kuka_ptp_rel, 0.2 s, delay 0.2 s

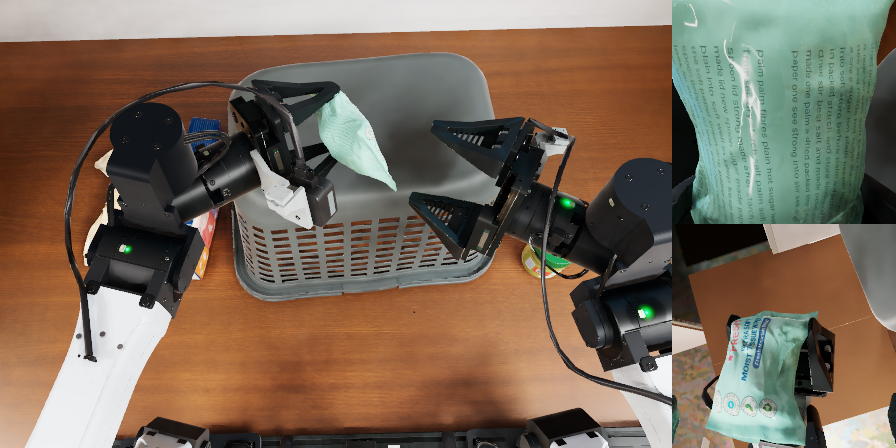R joints 12 56 56 -5 -49 104, 271 -61 398, 49 87 -5, -30 11 -95, 97. L joints -15 70 65 -1 45 73, 326 36 403, 49 -87 -7, -35 -12 -93, 68. Camera 24 34 895, 36 0 -93, -2 -100 -1

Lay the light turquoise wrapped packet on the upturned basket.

R: PTP_REL {A1 -0.19, A2 -0.02, A3 -0.38, A4 1.27, A5 -0.40, A6 0.85}
R: GRIP(97.2)
L: PTP_REL {A1 -0.25, A2 0.10, A3 0.12, A4 -0.15, A5 -0.17, A6 0.33}
L: GRIP(62.0)
